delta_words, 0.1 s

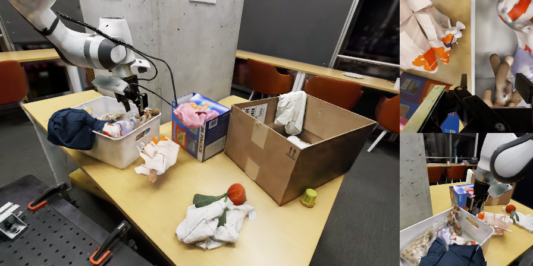R -239 380 772, 6 98 16, -90 -2 44, 66. Camera 606, 4 51 86, 100 -7 0

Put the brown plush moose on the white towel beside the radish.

R left 27 up 20 away 18 tipaway 2 cw 8 tipright 3 open 22
